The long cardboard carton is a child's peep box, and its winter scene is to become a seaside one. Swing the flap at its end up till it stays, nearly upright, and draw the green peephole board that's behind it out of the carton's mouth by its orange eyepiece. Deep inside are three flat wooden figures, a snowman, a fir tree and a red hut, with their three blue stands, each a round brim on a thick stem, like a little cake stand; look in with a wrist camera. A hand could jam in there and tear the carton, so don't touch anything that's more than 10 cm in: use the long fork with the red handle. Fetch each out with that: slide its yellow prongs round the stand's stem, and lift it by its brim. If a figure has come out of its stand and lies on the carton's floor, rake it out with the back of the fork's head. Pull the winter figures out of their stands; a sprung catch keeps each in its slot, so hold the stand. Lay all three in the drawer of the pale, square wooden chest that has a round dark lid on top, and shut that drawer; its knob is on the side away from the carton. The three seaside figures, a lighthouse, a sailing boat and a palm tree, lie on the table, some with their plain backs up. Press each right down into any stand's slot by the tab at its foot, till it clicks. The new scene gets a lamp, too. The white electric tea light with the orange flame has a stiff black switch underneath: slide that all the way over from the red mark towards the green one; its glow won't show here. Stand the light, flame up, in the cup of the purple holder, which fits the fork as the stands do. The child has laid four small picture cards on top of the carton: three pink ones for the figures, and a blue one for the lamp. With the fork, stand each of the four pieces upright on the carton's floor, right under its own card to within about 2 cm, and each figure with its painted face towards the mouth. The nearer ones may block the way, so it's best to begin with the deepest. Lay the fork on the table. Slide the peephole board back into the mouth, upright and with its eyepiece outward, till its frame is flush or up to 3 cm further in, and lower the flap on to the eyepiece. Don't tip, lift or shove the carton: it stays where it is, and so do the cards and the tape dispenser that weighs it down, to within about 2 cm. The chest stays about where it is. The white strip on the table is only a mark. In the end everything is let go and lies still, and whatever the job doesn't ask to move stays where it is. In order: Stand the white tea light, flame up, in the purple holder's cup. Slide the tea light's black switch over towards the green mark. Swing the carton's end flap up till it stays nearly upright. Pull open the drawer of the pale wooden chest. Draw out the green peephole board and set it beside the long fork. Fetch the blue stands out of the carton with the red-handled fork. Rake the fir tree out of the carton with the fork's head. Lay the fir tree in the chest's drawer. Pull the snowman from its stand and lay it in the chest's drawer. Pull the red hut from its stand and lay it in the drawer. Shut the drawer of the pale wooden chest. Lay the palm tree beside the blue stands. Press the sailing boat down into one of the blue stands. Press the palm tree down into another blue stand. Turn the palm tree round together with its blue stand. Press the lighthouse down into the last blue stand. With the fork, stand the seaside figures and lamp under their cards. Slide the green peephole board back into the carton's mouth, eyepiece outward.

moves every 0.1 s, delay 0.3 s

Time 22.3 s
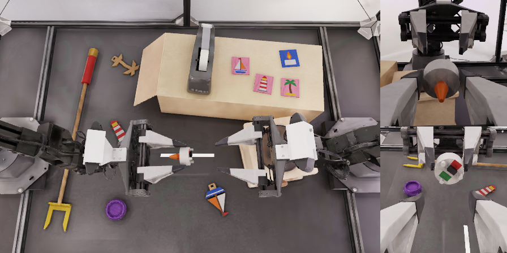C572 R514640282402521501500498600043 L498640283599483500500500400035

R500494501 L500503500
R499494501 L500503500
R500495501 L500503500
R500494501 L500503501
R499493500 L500503500
R500494500 L500503501
R500494501 L500503500
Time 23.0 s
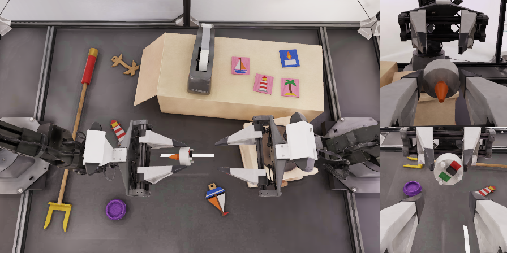C572 R514640282402521501500498600043 L498641283598483500500500400035

R500494502 L500504500
R500494501 L500503500
R500495500 L500503501
R500495500 L500503501
R500495501 L500503500
R500494501 L500503500
R500494501 L500503501
R500494501 L500503501
R500494500 L500503500
R500494500 L500503500
R500494501 L500503501
R500494501 L500503501
R494497500516497501500 L500503500
R488499500532494501500 L500503500
R484501499541492502500 L499504500
R483502499543492502500 L500503501
R483501499543492502500 L500503501
R482501500543493502500 L500503501
R488499501526496502500 L500503500
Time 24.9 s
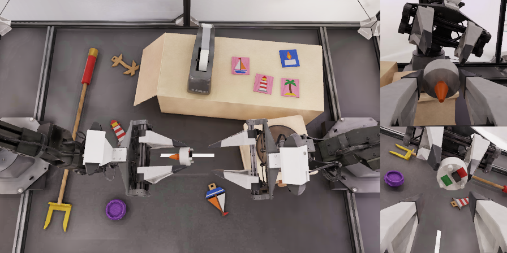C572 R510641281402521500492460591043 L498641283598483500500500400035

R494497501510498502500 L500503500
R498495502 L500503500
R499494501 L500503501
R500494501 L500503501
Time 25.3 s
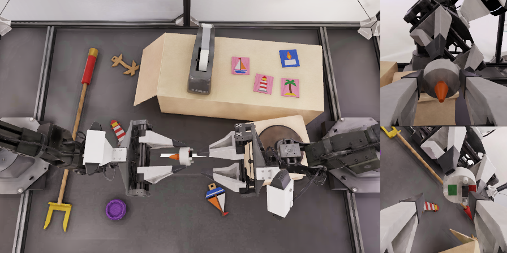C572 R505643281402520501485425565043 L498641283598483500500500400035

R500495501 L500503501
R500494501 L500503501
R499494501 L499503500
R500495501 L500503500
R500495501 L500503500
R500495502 L500503501
R500495501 L500503501
R499494501 L500503500
R500495502 L500503500
R500495501 L500503500
R500495501 L500503501
R500495502 L500503501
R500495502 L500503500
R500495501 L500503500
R500495501 L500502500
R500495501
R500495501
R499494501 L500502501
R500495501
R500495501 L500502500
R495495501 L500502500
R491495501498501501500
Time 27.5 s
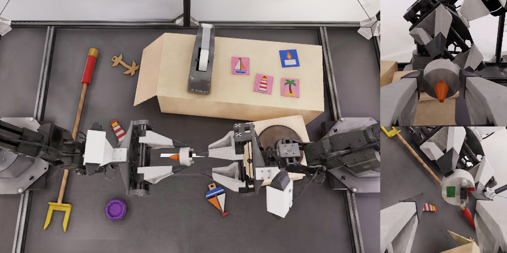C572 R505643281402520500485424563043 L498641283598483500500500400035

R492496502
R493496501
R492495502
R494496501
R493496501
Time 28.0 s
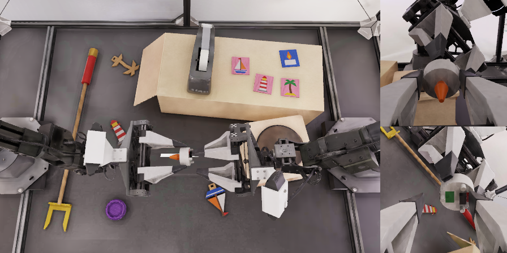C572 R503643281402520501485424564043 L498641283598483500500500400035

R492496501
R494496501
R497495501
R498495501
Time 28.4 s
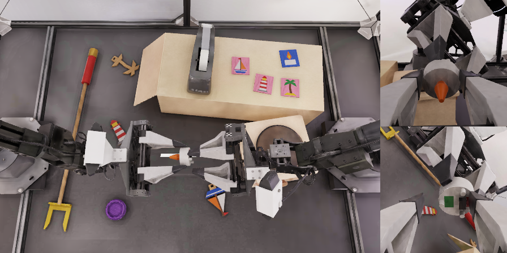C572 R500644281402520501485425564043 L498641283598483500500501400035

R499494501498501502460
R499494500499501502460
R500495501499500502472
R500495501499500501485
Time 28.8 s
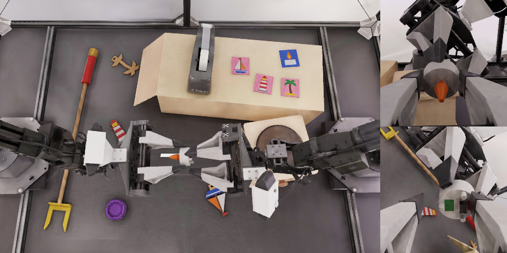C572 R499644281402520501485425564043 L498641283598483500500501400035

R500494501499500501485
R500494500499500501485
R500494501
R500494500
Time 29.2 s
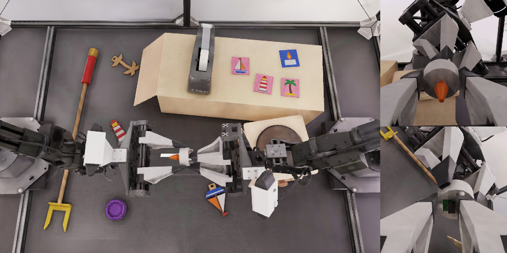C572 R499644281402520501486425564017 L498641283599483500500501400035

R500495500
R500494500
R500494501
R500494501
R500494501
R500494501
R500494500
R500494500
R500494500
R500493501
R500494501
R500494501
R500494500
R500494500
R500494500499500502523 L493508495502504511490
R500494500499500502523 L487517489505508522490
R511492501499501502518 L479527483507511530490
R523490501 L476530484507511532490
R534489502496499500500 L473532485507510534490
R540492500493497497500 L471532485507509534490
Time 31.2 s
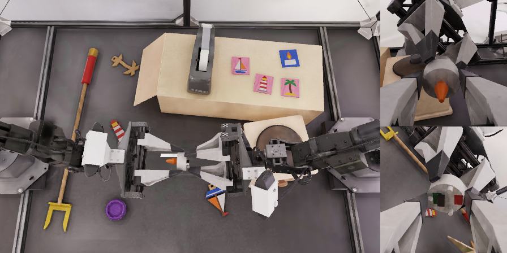C572 R499644281402520501486425564037 L496644280600498494494503400035

R536495506486498491500 L470531483507509534490
R532500510481499485500 L471527481507509533490
R529502513479502480500 L470523480508509533490
R529501511479503479500 L468523481508508534490
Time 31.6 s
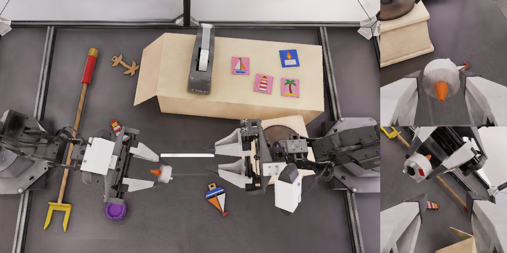C572 R509641282402522499483429569038 L486655275591538484480507402035

R530497505478504478500 L467520482509507534490
R530492502477506478500 L466520483509507534490
R532492502482509477500 L466519483510506534490
R533491500485510477500 L465519483511506535490
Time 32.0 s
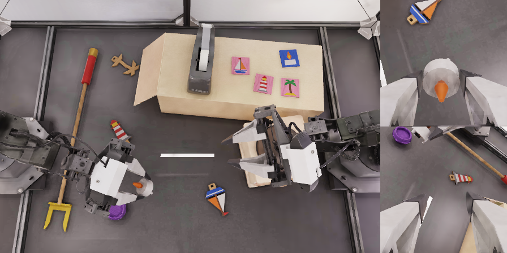C572 R519642285410543493471455584038 L474664269566573481467506406035

R534492499488513477500 L464519483513505534490
R534493498490516477500 L464518483514505534490
R535494494494519479500 L472530487511504526490
R535494492497521480500 L481541492508503517490
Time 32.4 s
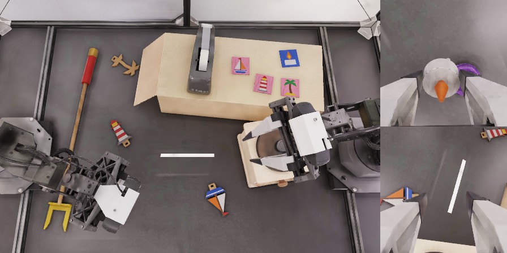C572 R531640286425565490475486596038 L462671263530595489458502409035

R523494494501512488500 L491531496504501509490
R510495498503504495500 L495517499502499504490
R501496502 L497507500
R500497501 L497505501
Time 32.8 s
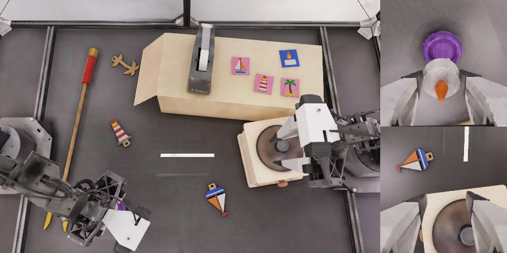C572 R543639284442582499498500600038 L453681259503600500452501412035

R499498499 L495505501
R499498499 L496503501
L495504501
R499498499 L496503501
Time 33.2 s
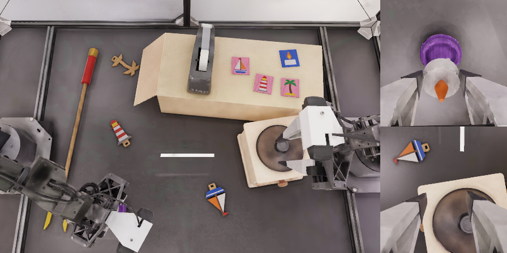C572 R544638284445583502500498600038 L453683259501600500453501412035

R499498499 L496504501
R499498499 L496504501
L496503501
L496503501
L497503501
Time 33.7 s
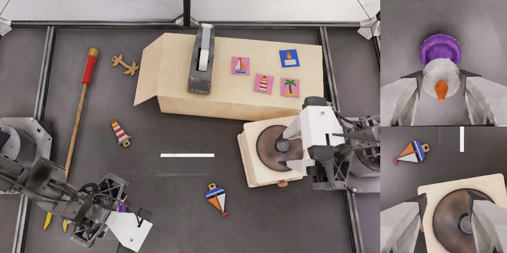C572 R544638284445583502500498600038 L453683259501600500453501412035

L497503501
L496503501
L497503502
L497503502
L496503501
L497503502
L497503502
L497503502
L497503501
L497503501
L497503501
L497503501
L498508502
L498512501
L498514501
L498513501
L497512502
L497512502
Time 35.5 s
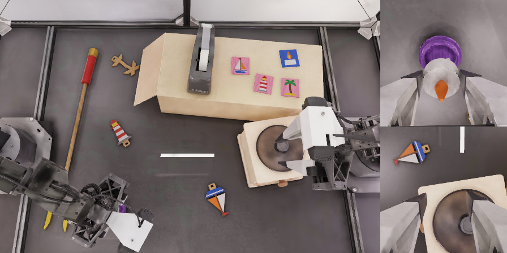C572 R544638284444583502500497600038 L453685259501600500453501412035

L497512502
L498511501
L497511501
L497512502
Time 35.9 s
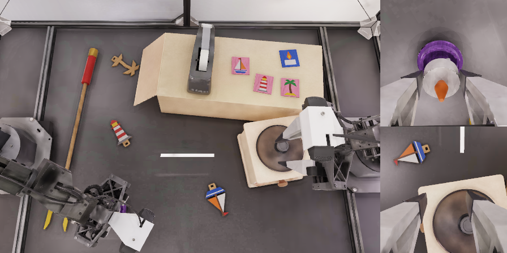C572 R544638284444583502500497600038 L453688259501600500453501412035

L496509502
L497505502
L497504502
L496504502
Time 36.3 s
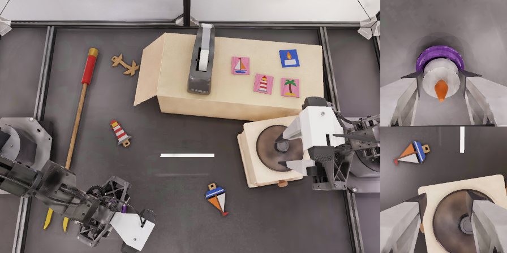C572 R544638284444583502500497600038 L453691258501600500453501412035

L496504502
L497504502
L497504502
L496505503
L497504502
R504506495506491495511 L497504502501500502517
R507514490513482490511 L496504502501500502517
R509519487517476487506 L497486501501500501513
R509520485518475486500 L497467502
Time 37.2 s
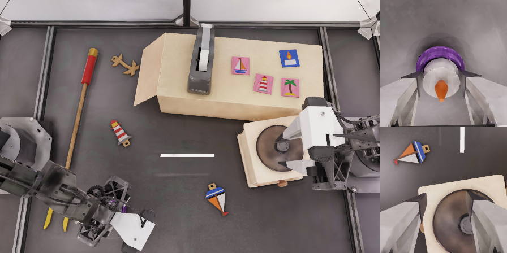C572 R544638284444583502500497600038 L453691258501600500453501412035

R510520487518475486500 L501457503496494498495
R509519488518475486500 L504458504492487495495
R509519488518474485500 L507474509488478492500
R509519489518474485500 L509489514485473490500
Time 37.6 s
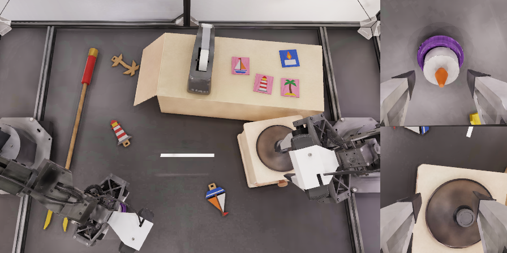C572 R547645279458590506470480593048 L451686259499600501453501412050

R510519489517475485500 L509500518485471489500
R510519489517475485500 L509504520486470488500
R509518489517475485500 L509506521488470487500
R509517490518474485500 L509507522489470487500
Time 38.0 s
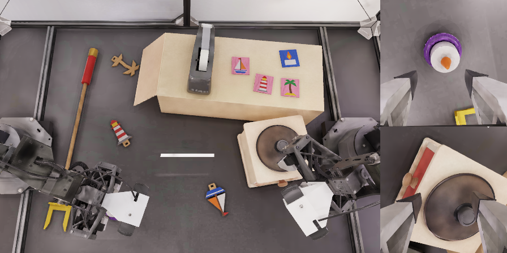C572 R550652275472595515438470572048 L454678262510599488475491403047

R509517490517474485500 L509507523489470486500
R510517491517475485500 L509507524489470486500
R510517491517475485500 L508506526489470486500
R510516491517474485500 L506506526489470486500
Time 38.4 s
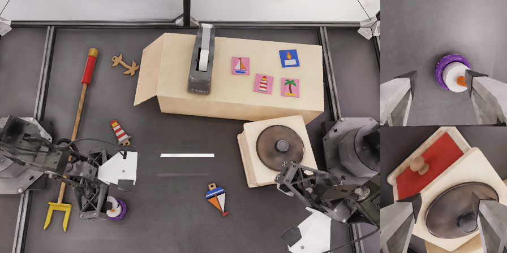C572 R553659271483595528413472542048 L457680268532593481508477403047

R509517491517474485500 L505505526489471486500
R509518492518475485500 L504505526488471487500
R506527503514481488500 L504504527487470487500
R502536514509487492500 L502504529486469486500
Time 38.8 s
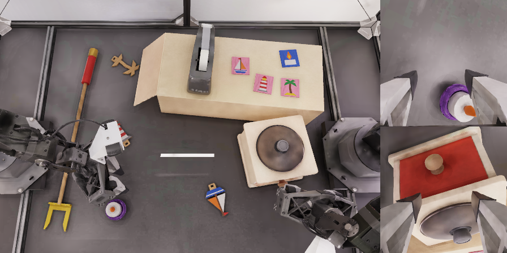C572 R556665267489590542401485507048 L460681275554583484537460416047

R502527516505494496500 L501503530485468486500
R503513512503498498500 L500504531485468487500
R504504508 L499503531485468488500
R504502507 L499503532485468488500
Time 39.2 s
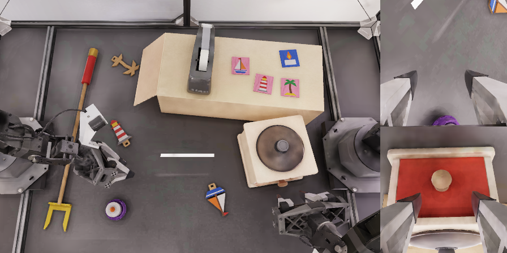C572 R557675267489585552401497483048 L463681283572570494555439443047

R505502507 L498504532485469489500
R505501507 L497504532486469489500
R505501507 L497504532486469489500
R504501506 L497504532487469489500
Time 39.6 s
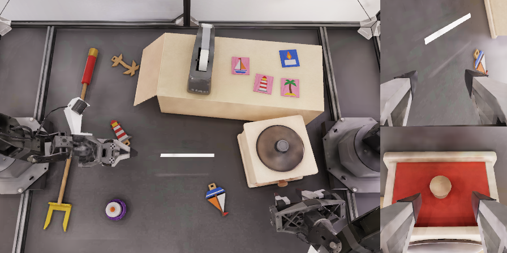C572 R557676268488585552402498482048 L464681293581558509559423476047

R504501507 L496504533488468488500
R503500505 L497502532489468488500
R503500504 L497501530490468488500
R503500504 L497502530490467488500
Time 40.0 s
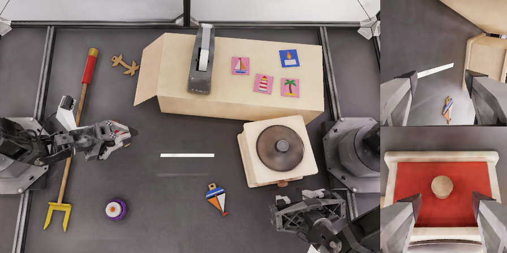C572 R557677268489584553402498482048 L464681305580549534545413519047

R503500504 L496502527490466487500
R503500505 L494502524490466487500
R502499503 L494504522490467488500
R501499502 L495506522489468488500
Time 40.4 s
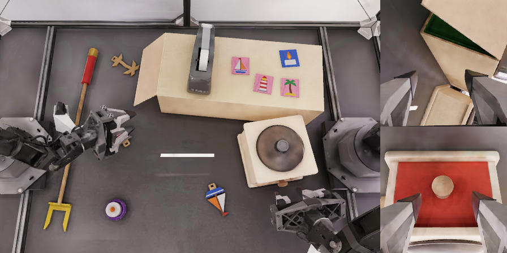C572 R557677268489584553402498482048 L464681316569544558518412545047

L503511526492479492500
L510515531496488497500
L506512532501496503489
L502506528504502507489
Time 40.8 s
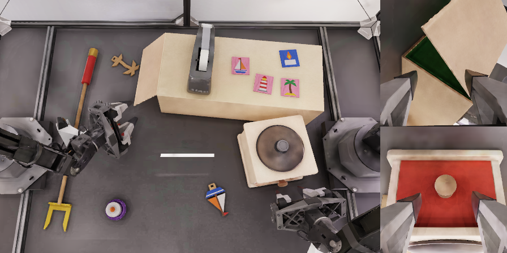C572 R558677269490584553402499482048 L463681323551543575484419557047

L491489518510509517494
L480476510515513526500
L479463505516515529500
L481459504516514528500
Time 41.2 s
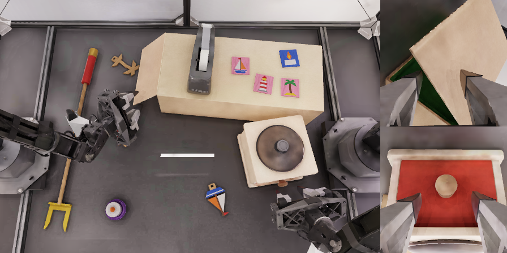C572 R558677269490584554402499482048 L466683332546543577485418555037

L490457504515512526500
L497458503514512525500
L509458501513512525500
L518459500513512524500
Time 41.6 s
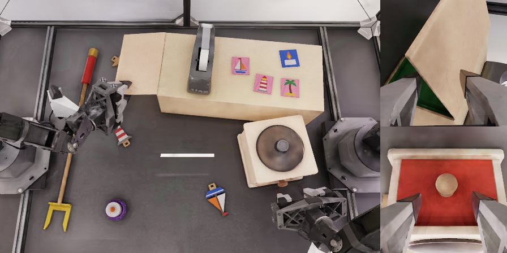C572 R558677269489584553402499482048 L461670334547543577524410535036

L527464499514512524500
L534468498515513525500
L535476498514512523500
L534484498512511521500
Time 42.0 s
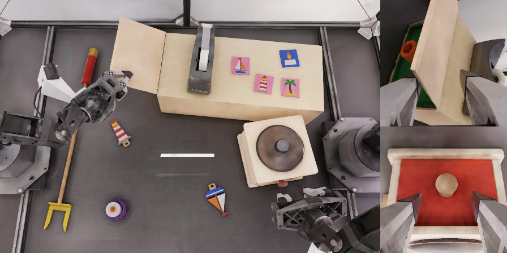C572 R558677269490584553402499482048 L464656334546543578556418512036

L528492497510509517500
L524495497508508513500
L515498498505505508500
L508498499503503503500
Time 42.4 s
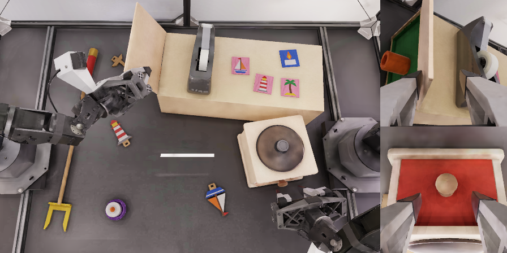C572 R558677269490584553402499482048 L474648333545543578577437490036

L498500500500500499511
L490502501499499498511
L484498492499499497507
L480493484
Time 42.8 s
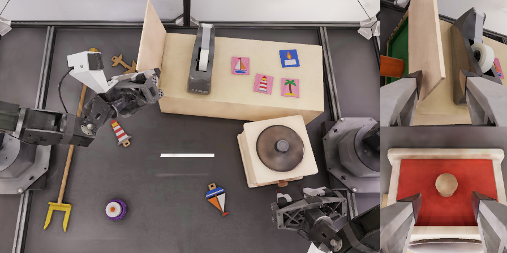C572 R558677269490584553402499482048 L478647333545543578581444484038

L480488474
L480486471
L488491480
L494497491
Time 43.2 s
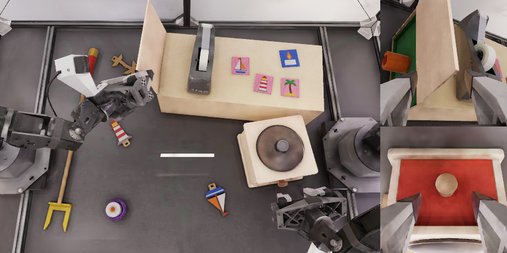C572 R558677269490584553402499482048 L473646330545542578579440487047

L498501500
L499502501
hold
hold
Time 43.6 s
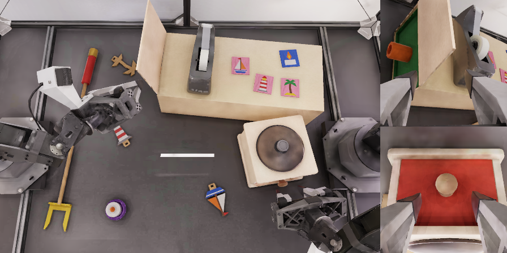C572 R558677269490584553402499482048 L469642323546542578579440487047

R498512506 L494505501502512506509
R496523512 L488510501502522511509
R496527516 L486515506502528512505
R497526516 L487518510502529512500
R499516510 L490521515503529512500
R499509505 L493523516504529511500
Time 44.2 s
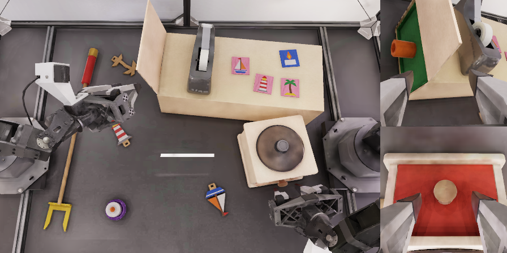C572 R557681271489584553402499482048 L466645323555545570580447471055

R501504502501500499462 L497524518505530509500
R501503502501501499462 L499524520506530507500
R501503502501501499475 L501523523508529504500
R501503501501500499487 L501525524509529503500
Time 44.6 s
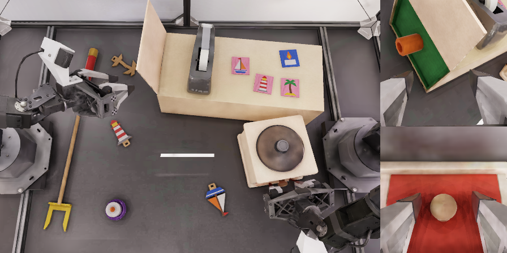C572 R556685274489584552402499482042 L463651328570551550570462440055

R501502501501500499487 L502525525509528499500
R501503501501500499487 L500527526508527497500
R501503501 L500526528510527494500
R501502501 L500524529511526491500
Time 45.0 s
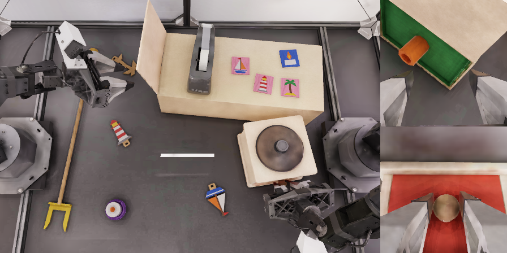C572 R557685274489584553402499482025 L463658335580552531548476416055

R501503502 L500526528512526490500
R501503501 L501528527512525489500
R501503501 L516526519508517491500
R501502501 L530522511504510493500
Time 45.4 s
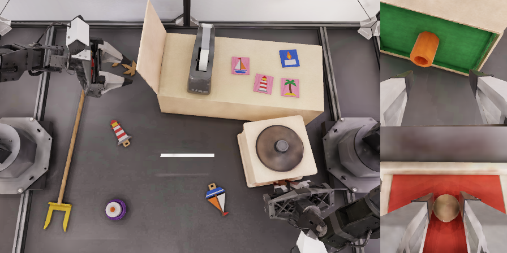C572 R557685274489584553402499482025 L463670345589546505511490401055

R501502501 L527512504501504496500
R501503501 L516503501500502497500
R501502501 L506497503
R501502501 L503496504
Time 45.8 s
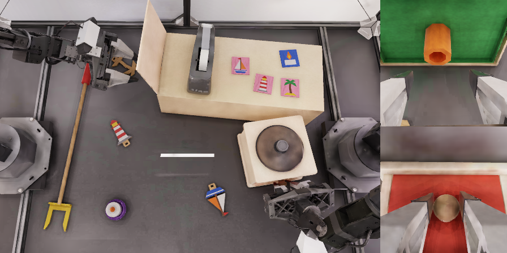C572 R557685274489584553402499482025 L468680350592539491490500401055

R501502501 L503495504
R501502501 L503496503
R501502501 L503496503
R501502501 L503496503
R501502501 L502495504
R501502501 L502495504
R501502501 L502497502
R501502501 L502498502
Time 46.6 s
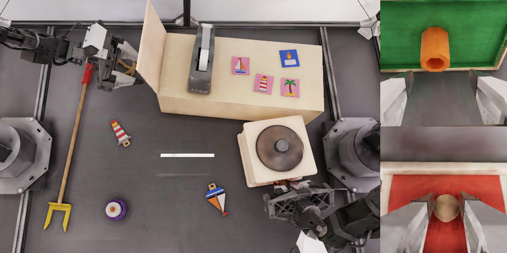C572 R557685274489584553402499482025 L470681350592538489488501401055

R501502501 L501498503
R501502501 L502497502
R501502501 L502497502
R501503501 L501497502
R501502501 L501498502
R501502501 L502497502
R501502501 L501497502
R501502501 L501497502
R501502501 L501497502
R501502501 L501497502
R501502501 L501498501
R501502501 L501498502
R501502501 L501499502
R501502501 L500499501
R501502501
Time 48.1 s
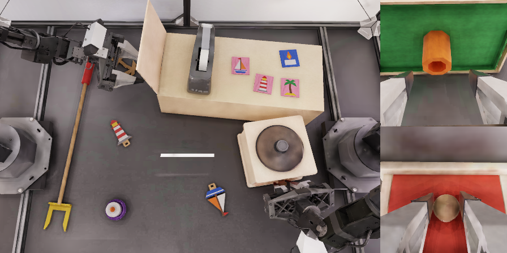C572 R557685274489584553402499482025 L470680350592537490489501401055

R501502501
R502500495 L510502502
R503498489 L519506502
R504498481 L522508500
R504499473 L519508498
R504499469 L517506499
R505498469 L515505499
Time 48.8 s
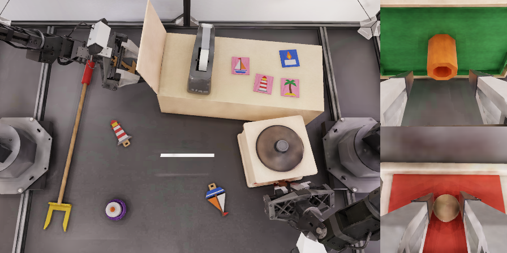C572 R557685273490584553402500482025 L474681351593537490490500401055

R505499468 L511503499
R505499468 L506501499
R504498468 L502500499
R505499469
